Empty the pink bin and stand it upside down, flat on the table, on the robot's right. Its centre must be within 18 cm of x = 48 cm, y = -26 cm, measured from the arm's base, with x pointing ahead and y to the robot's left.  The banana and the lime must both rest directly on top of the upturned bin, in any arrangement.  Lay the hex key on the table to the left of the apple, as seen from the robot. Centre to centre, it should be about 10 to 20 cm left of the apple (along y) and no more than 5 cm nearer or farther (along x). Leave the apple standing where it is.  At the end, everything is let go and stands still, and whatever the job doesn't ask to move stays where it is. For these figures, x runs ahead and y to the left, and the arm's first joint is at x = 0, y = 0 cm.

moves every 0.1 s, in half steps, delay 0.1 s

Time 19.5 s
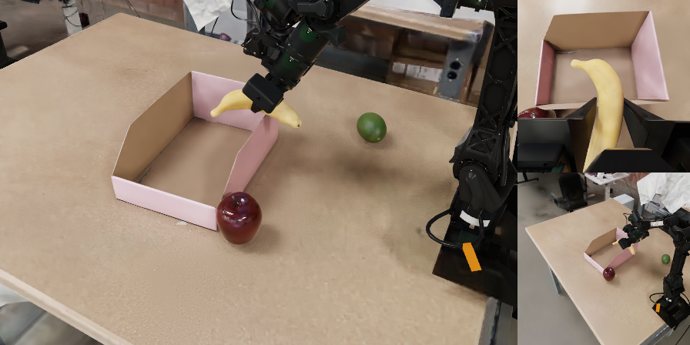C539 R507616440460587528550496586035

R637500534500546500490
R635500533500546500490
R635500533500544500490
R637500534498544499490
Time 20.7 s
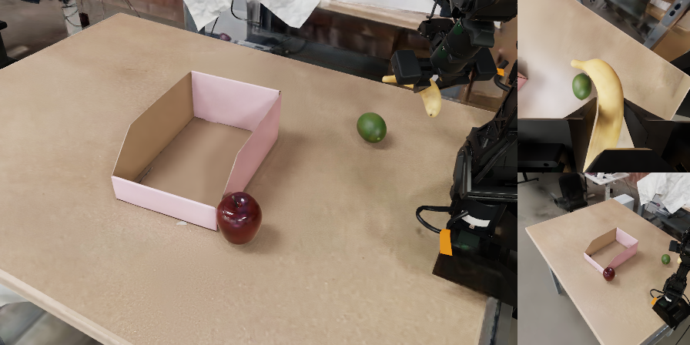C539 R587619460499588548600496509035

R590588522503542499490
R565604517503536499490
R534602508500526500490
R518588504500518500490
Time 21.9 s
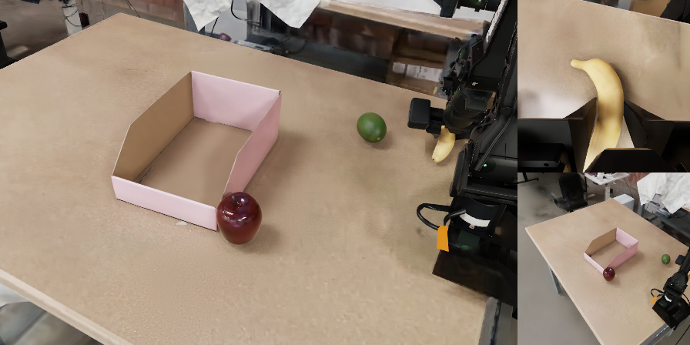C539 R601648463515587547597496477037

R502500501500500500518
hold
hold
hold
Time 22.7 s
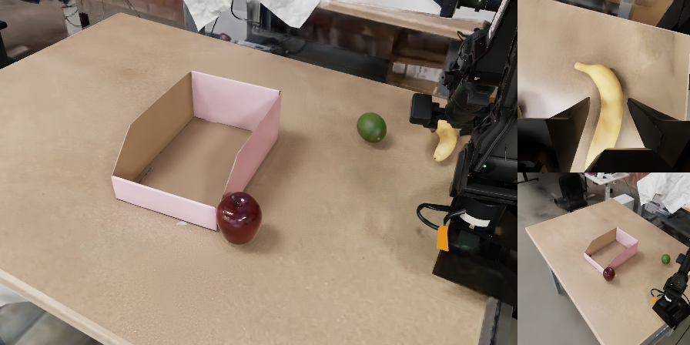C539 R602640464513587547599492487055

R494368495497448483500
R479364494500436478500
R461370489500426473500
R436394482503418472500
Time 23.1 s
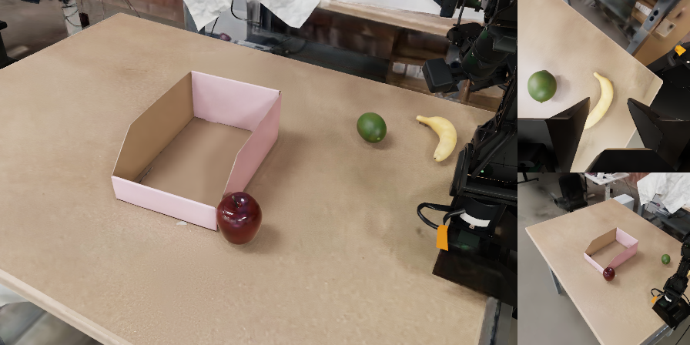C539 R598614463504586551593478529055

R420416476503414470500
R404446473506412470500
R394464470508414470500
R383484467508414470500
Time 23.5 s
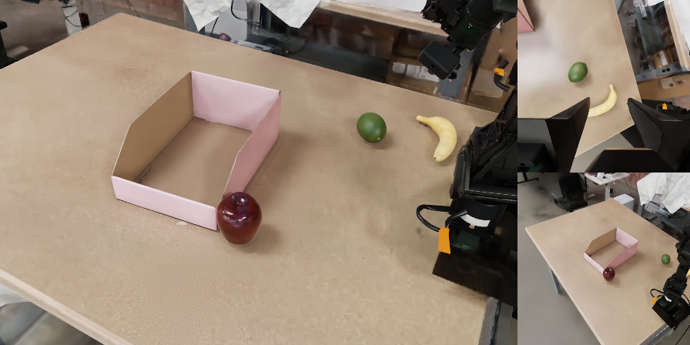C539 R579602457489584552554461574055

R379494465508414470500
R377500464510414471500
R378504462510414471500
R374506462511412472500
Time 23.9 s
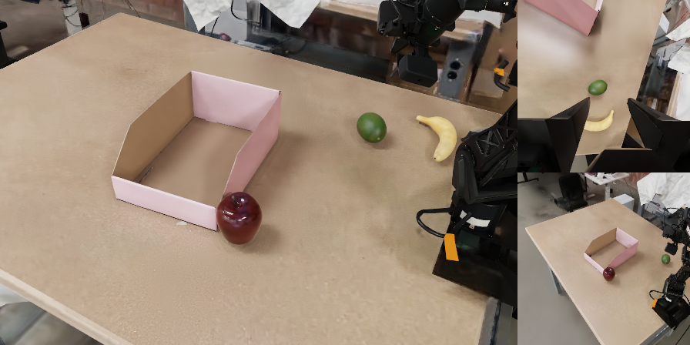C539 R555601450475585547495451587055

R375510463512414475500
R376512466516414477500
R376514466518414478500
R377518464520414477500
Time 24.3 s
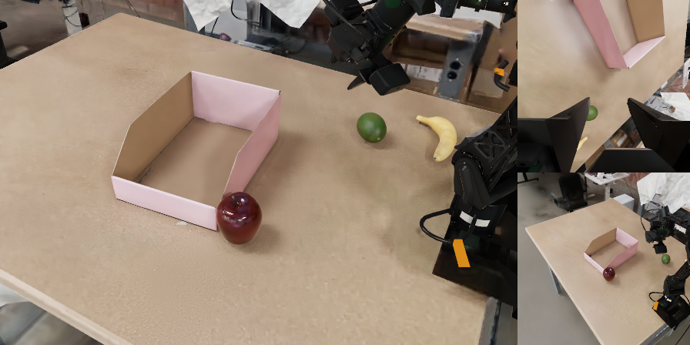C539 R531604442463586536440449561055

R375520463520414478500
R376524466520414481500
R377528464522412482500
R377532464523412485500
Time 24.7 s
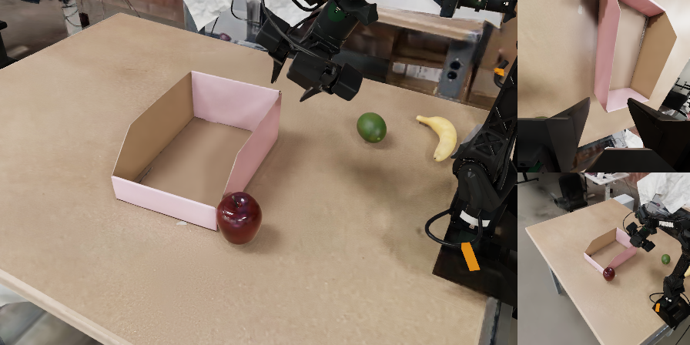C539 R507609435457587524411454507055

R375534463522412486500
R376534466522414486500
R377534464524414487500
R377534464524414487500
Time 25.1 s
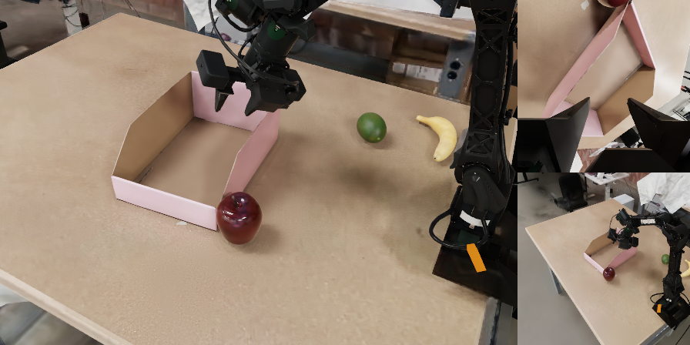C539 R483617429455589510422466448055

R380534463524414487500
R397528469521426490500
R414524475517438493500
R454512489509466495500
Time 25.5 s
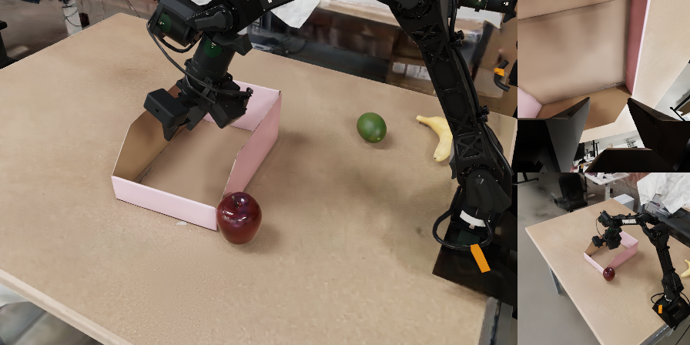C539 R462623423459591498458480412055

R487504496504488497500
hold
hold
hold
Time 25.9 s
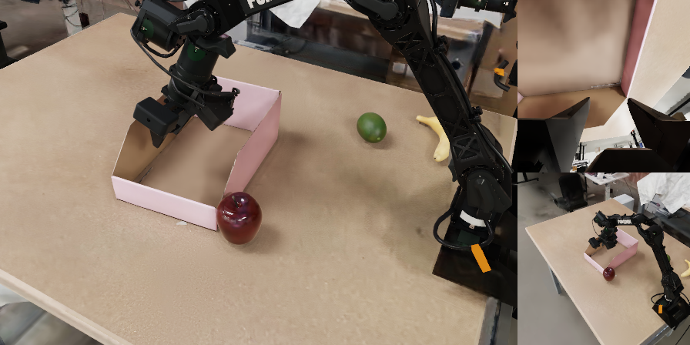C539 R460624422460592497463481409055

hold
R481540511502498514466
R461578521506498528466
R454596522505498525477
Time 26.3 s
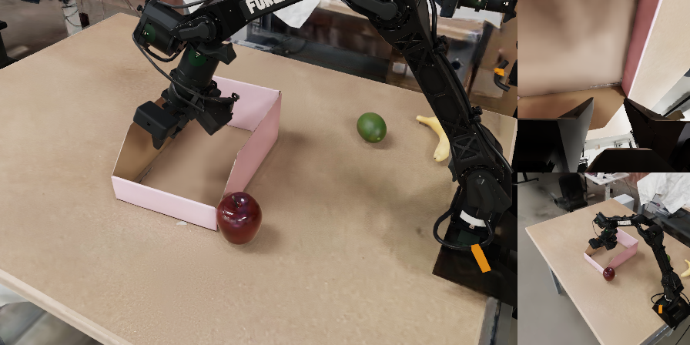C539 R457632424452588499465479408026

R455590518505498516500
R464566514503498508500
R475552510
R486522506
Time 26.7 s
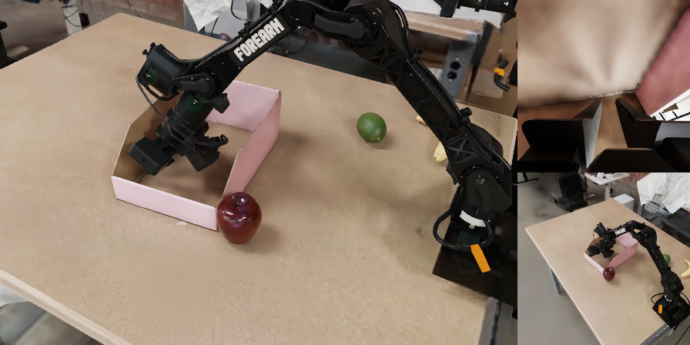C539 R451647427446584500468479408022

R496508500
hold
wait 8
R471502490
R444504479
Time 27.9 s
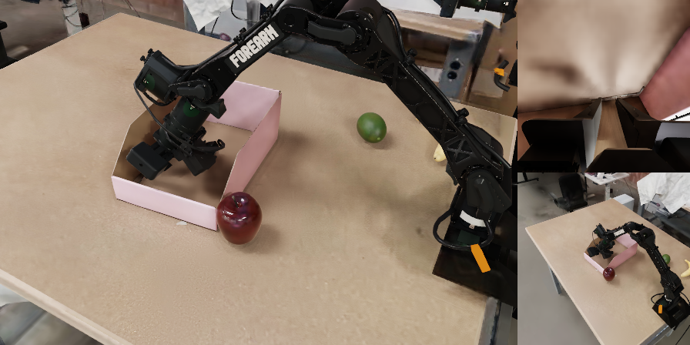C539 R449648427446584500468479408022

R448502483
R472504493
R493510501
R497514501
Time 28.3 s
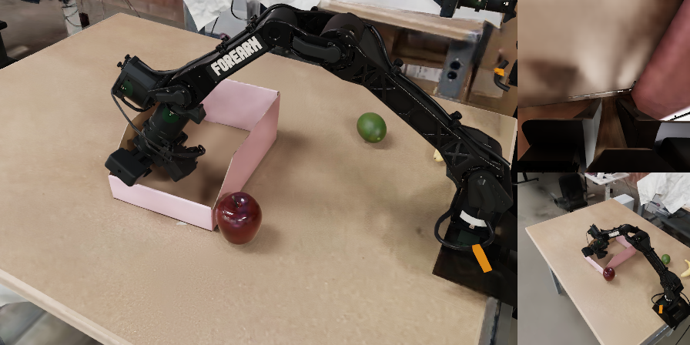C539 R442649424446584499468479408022

R500512500
R500506500
R515504501
R529502505
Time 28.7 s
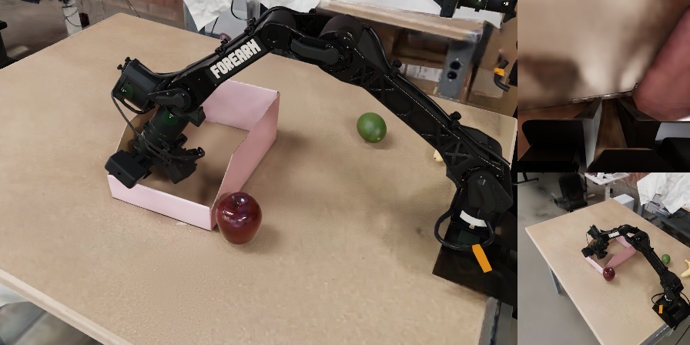C539 R442650424445584500468479408022

R542506505500502496500
R545506504500502491500
R544506497496504480500
R544506488495506473500
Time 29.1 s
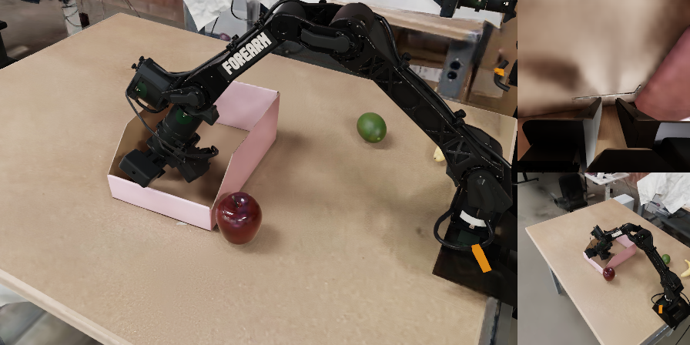C539 R449650425449586500467480408021

R542504478495506469500
R539506470496504467500
R532504467495504469500
R528504467496504471500
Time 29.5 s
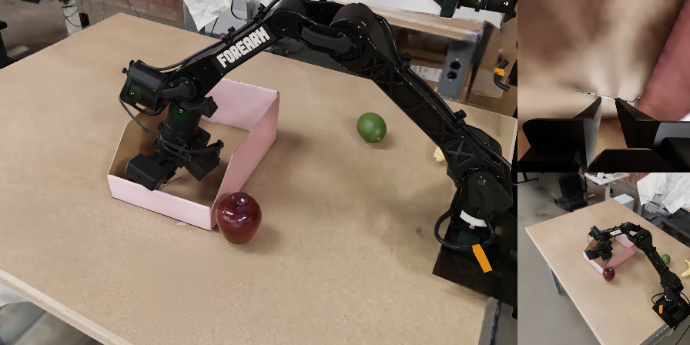C539 R457650420470595499460486410021

R516502477497502479500
R511500487499500484500
R503488499498500486500
R500478504498502486500
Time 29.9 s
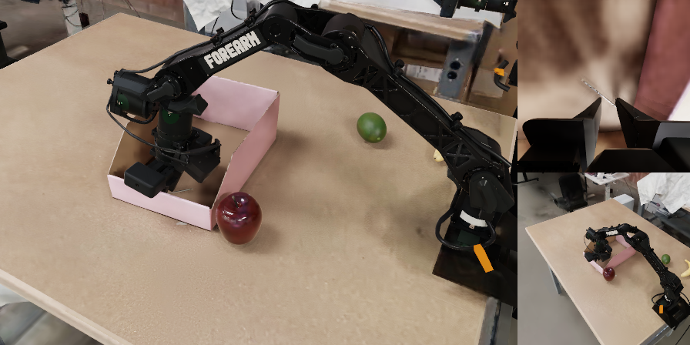C539 R459650416482598497457490410021

R498456504495528493500
R502442501492552498500
R500442500488574501500
R501448503487582503500
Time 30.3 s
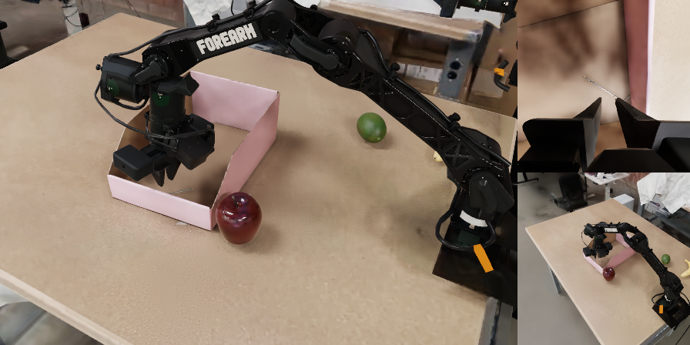C539 R459640417486599497432488427021

R501466503487586503500
R502478501486588502500
R502492501487586500500
R501494503486586502500
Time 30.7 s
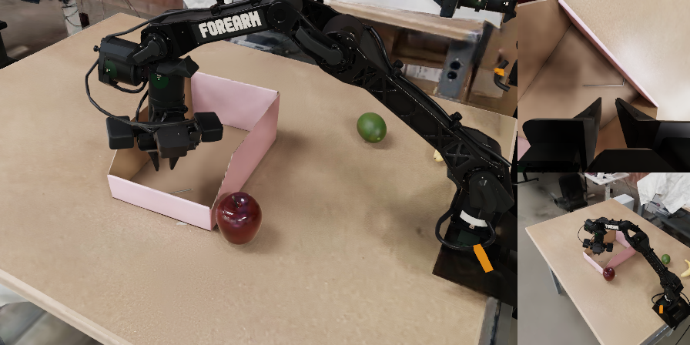C539 R459635416485599498403485481021

R501498503486586502500
R502500501487586500500
R502496501487586500500
R502498501487586500500
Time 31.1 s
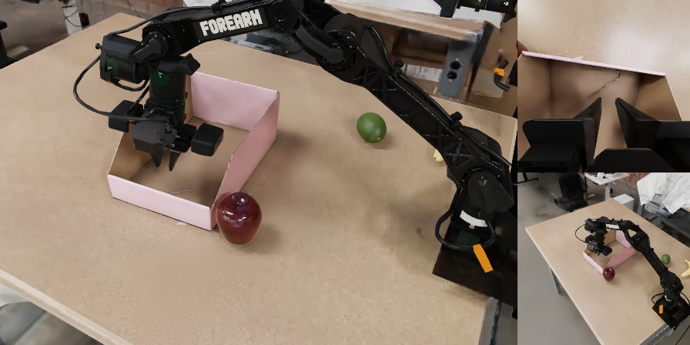C539 R459635417485599500409486540021

R503504504487586500500
R501508503486586502500
R501528503486582502500
R500542500487578500500
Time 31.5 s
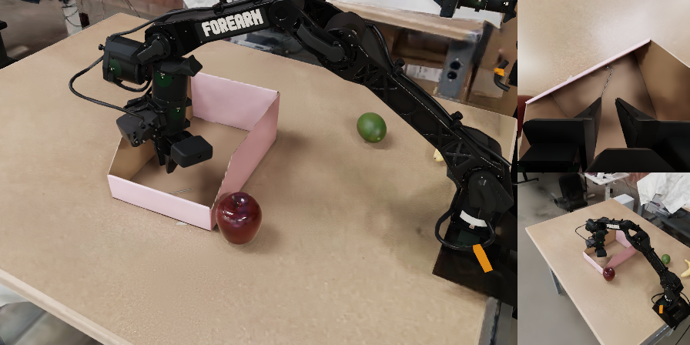C539 R459637417485599501448492585021

R500556500489558499500
R500560500492544498500
R499538502496522500500
R500512500500506500500
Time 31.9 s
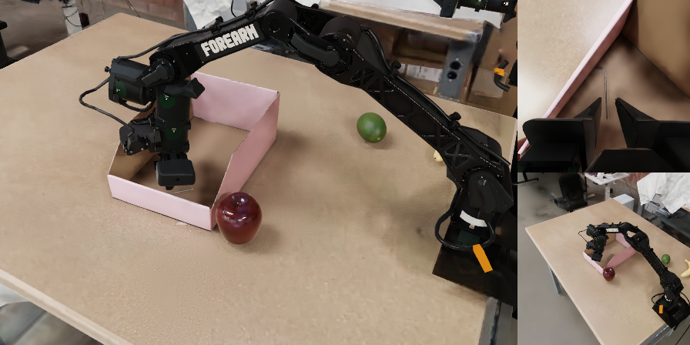C539 R459648417487599500478497598021

hold
hold
hold
hold
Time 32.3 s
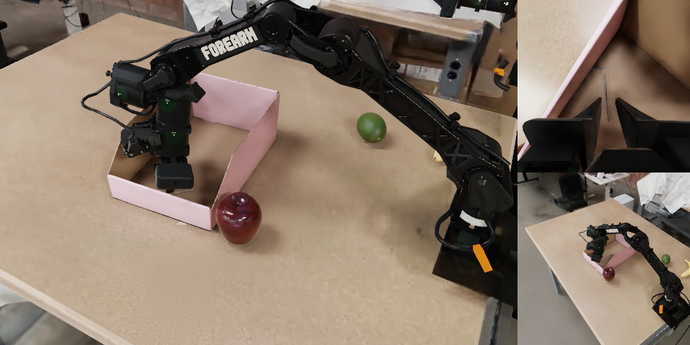C539 R459648417487599500477497597021

R511508501503488486500
R524516501508474470500
R520518501507480477500
R506518501503494490500
R498510504
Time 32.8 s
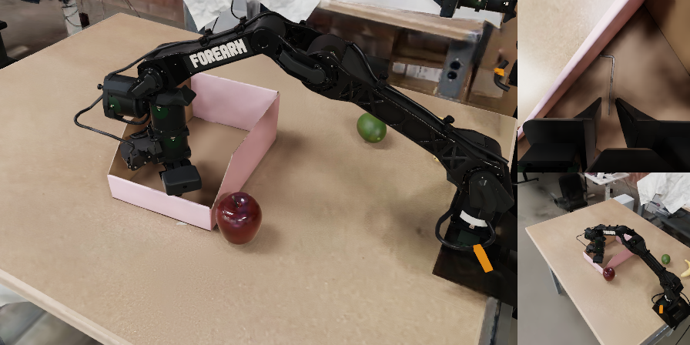C539 R462651417500600503465497594021

hold
R503504499
R501504498
R503506499
R501504498
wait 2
R502502501500500500479
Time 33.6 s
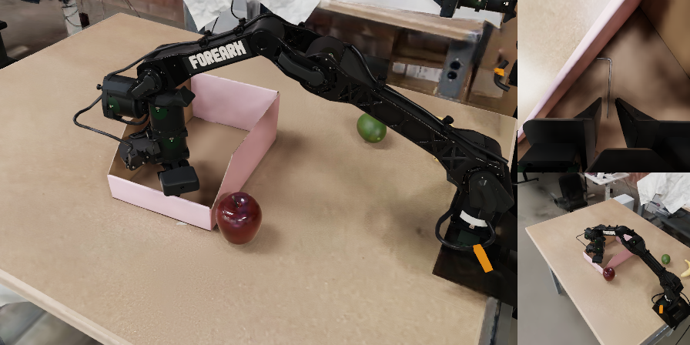C539 R462651417499600503466497594021

R499500502500500500479
R503504499500500500488
hold
hold
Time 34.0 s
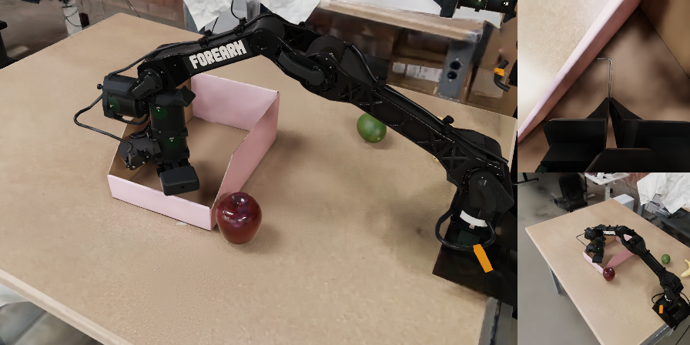C539 R462651417499600503466497594002

hold
hold
R505464509503500504499
R509426518503500508499
R512416484503488508499
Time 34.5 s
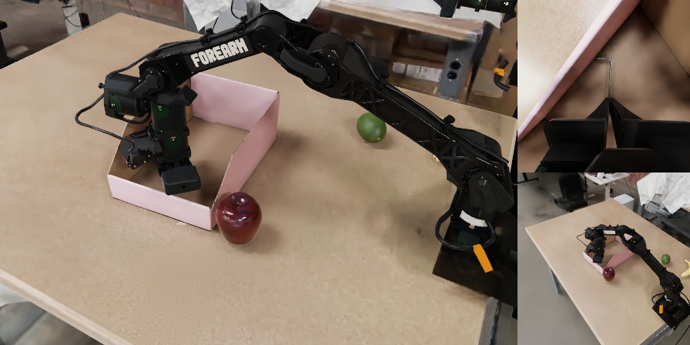C539 R463646418498600504467496594002

R513424446502478505499
R520458401500466500499
R520480383501460498499
R524492376501456498499
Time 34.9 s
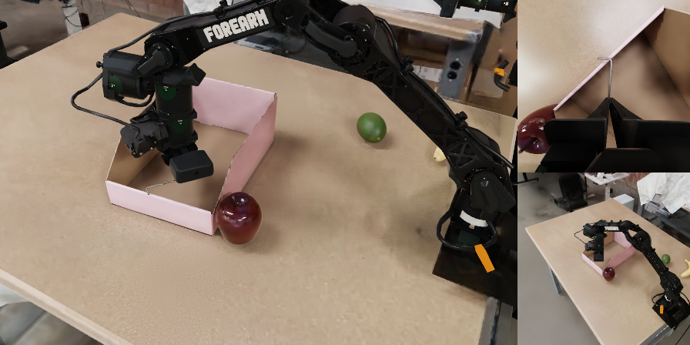C539 R467636402496600504448495585001

R522494375501456498499
R522500375501458498499
R524508376501458498499
R521522385500462500499
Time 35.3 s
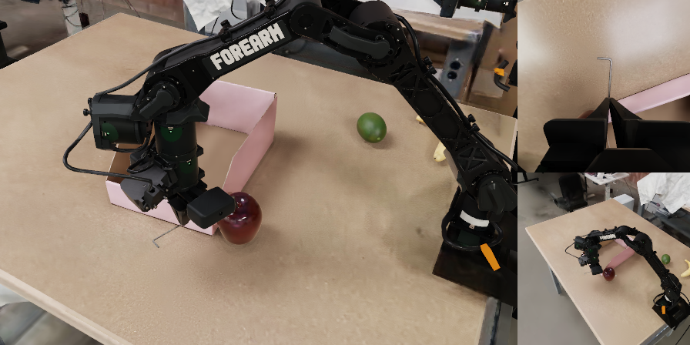C539 R472637377498600503425497566002

R517534397500464500499
R510546429500476500499
R505554453500484500498
R500546482500494500498
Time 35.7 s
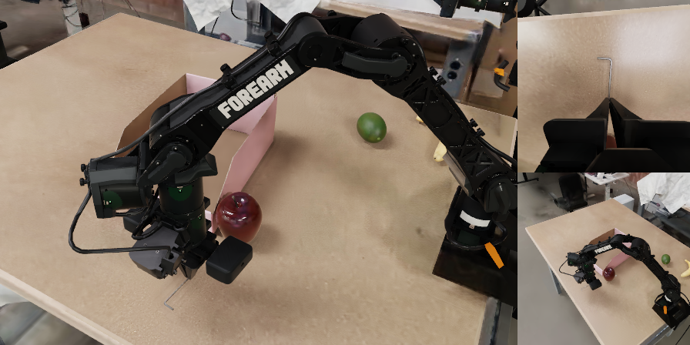C539 R476646362498600502414497551002

R499536493
R498516499
hold
R496496500
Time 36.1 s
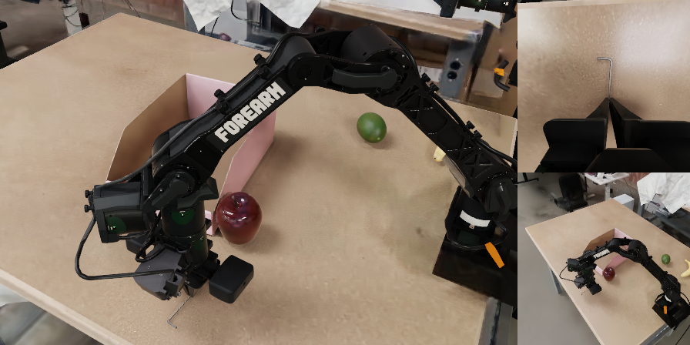C539 R476651361498600502414497550002

R497496501
R497496501
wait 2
R500500500500500500530
R500500500500500500530
R498498499500500500523
R498500499500500500505
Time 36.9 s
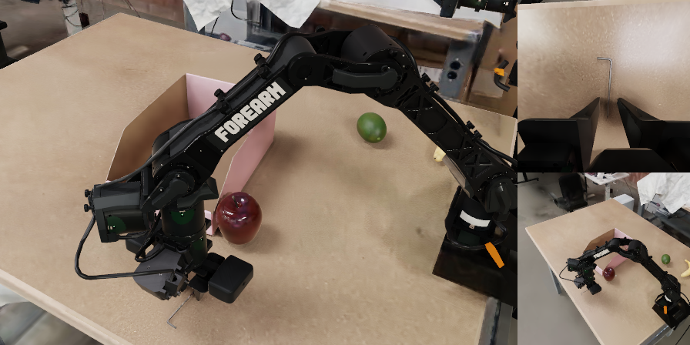C539 R476651361498600502414497550030

hold
hold
hold
R504460506503498499500
R504418511507498499500
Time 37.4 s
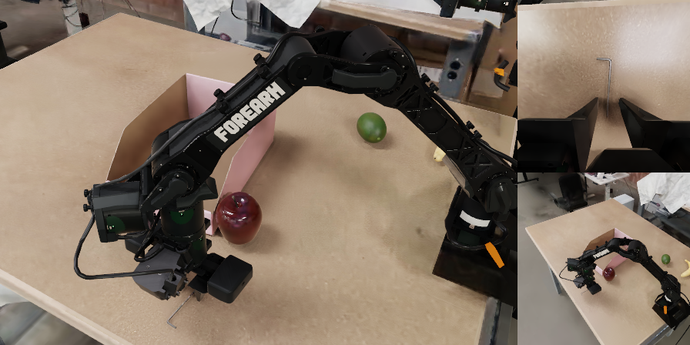C539 R475650361497600502414497550031

R507392535515496496500
R515392561521492493500
R522410591526490488500
R526426611529490486500
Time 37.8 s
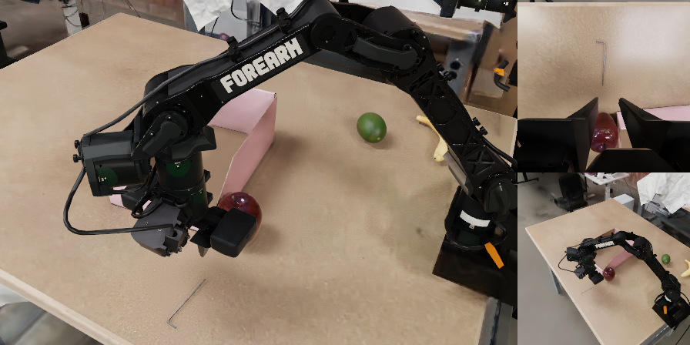C539 R478629371502599515411495545031

R528450619531490482500
R528462623531488482500
R523474607525490486500
R520480590521492488500
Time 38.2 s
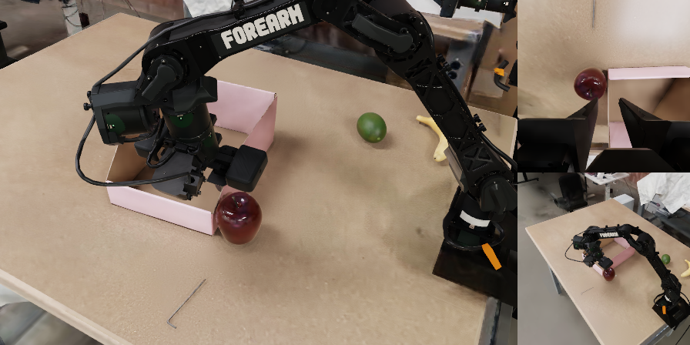C539 R483621395511593535407497537031

R512490548512496493500
R505496516
hold
hold
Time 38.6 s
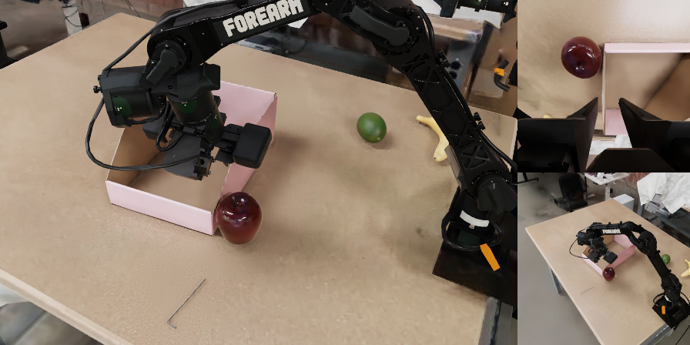C539 R484620401513591540406498535031

hold
hold
R503526504500498500500
R505552507
R507562512500498500500
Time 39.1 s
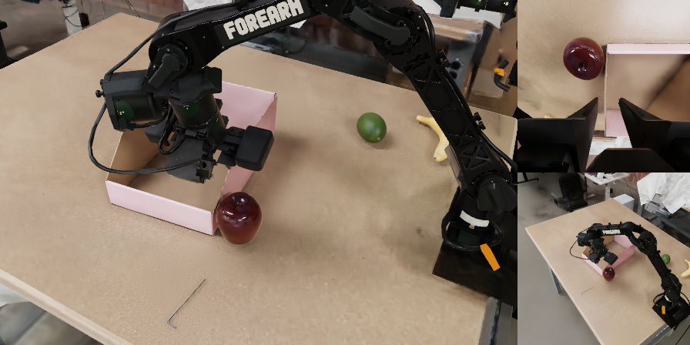C539 R485624401513591540406498535031

R507554517
R506540514
R504530511
R502516505
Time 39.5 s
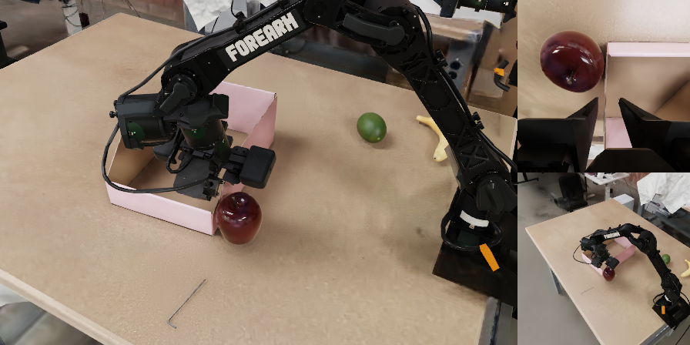C539 R486633404513591540406498535031

R501506503
hold
hold
hold
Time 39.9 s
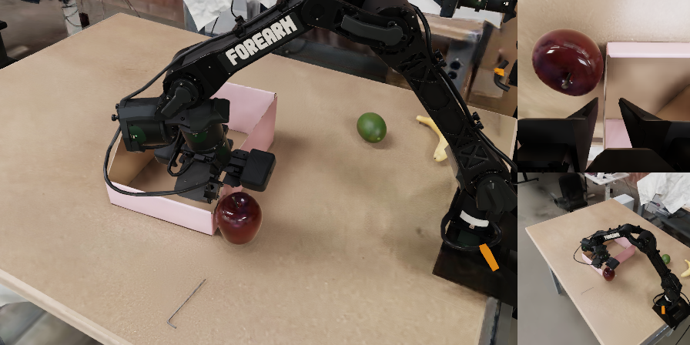C539 R486634404512591540406497534031

R500500500500498500468
R500502500500498500468
R502502501501500498480
hold
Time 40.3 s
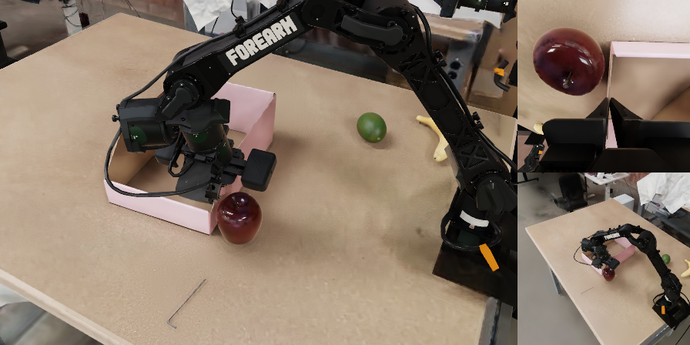C539 R486634404512591540406497534002

hold
hold
hold
R502464514502504505498
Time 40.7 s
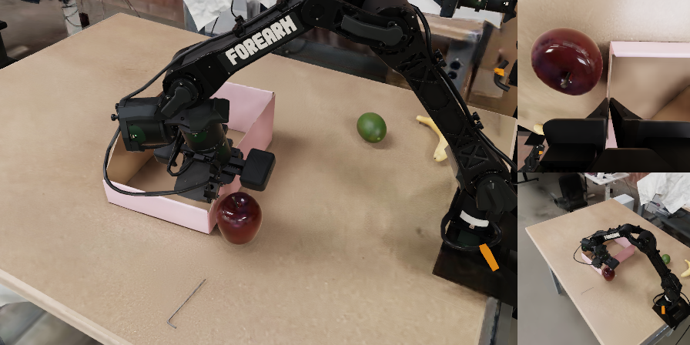C539 R486634404512591540406497534002

R501426530503508513498
R497410556509520536498
R493414577515532556498
R494428589517540564498
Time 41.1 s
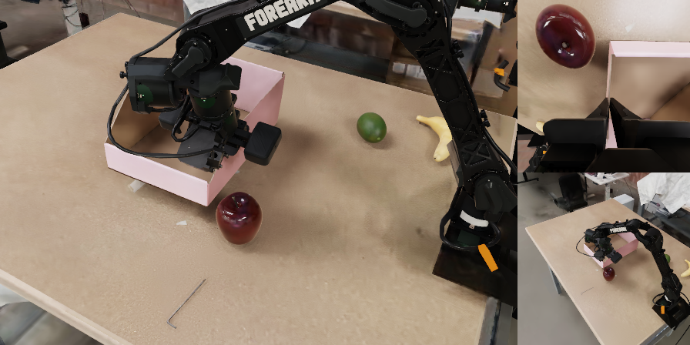C539 R486619414499590544413477544002

R495438591516542566498
R497446592517540564498
R496450594517540564498
R498454595517538564498
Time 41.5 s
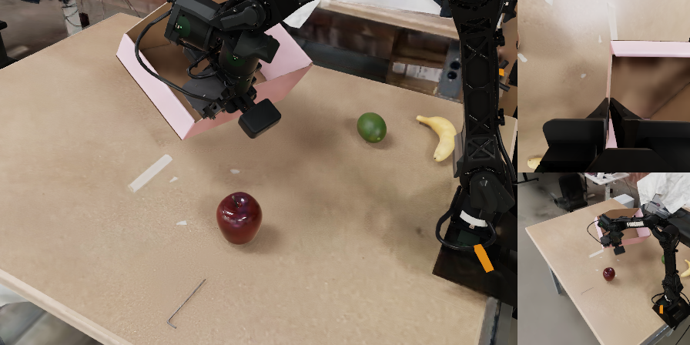C539 R485609432476578558447439560002

R497456592516538566498
R499458593516538566498
R499458593516538566498
R498462590516536566498
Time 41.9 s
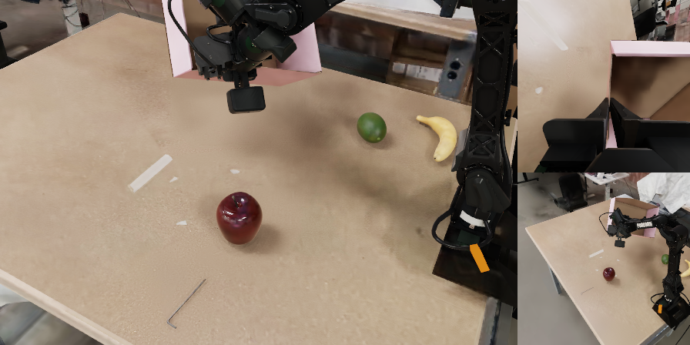C539 R484602451463556574496420559002

R499462593516536566498
R500466591516534566498
R500464589517532569498
R501466588519532570498
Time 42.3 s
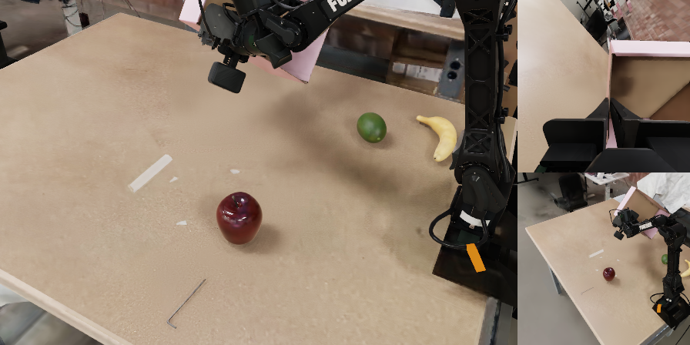C539 R484596469463530588546423545002

R501468588520530568498
R502468586522528569498
R501468583522528569498
R503472580524526570498
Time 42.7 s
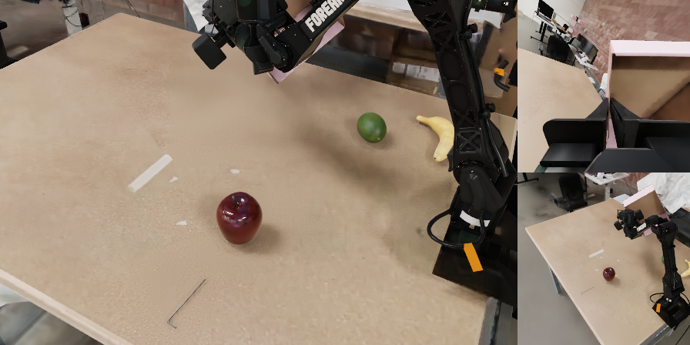C539 R484592487476501597583449521002

R502474577525524571498
R502492563524520563498
R503506553523518558498
R502528532516512539498
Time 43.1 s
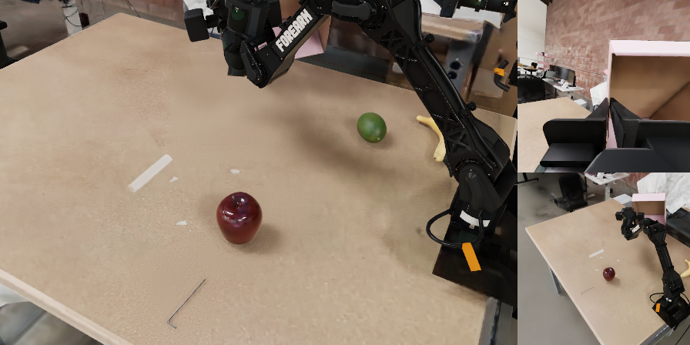C539 R484592501496479598599489501002

R500540518509506522498
R499544488494502508498
R499542466481500502498
R498542454475498501498
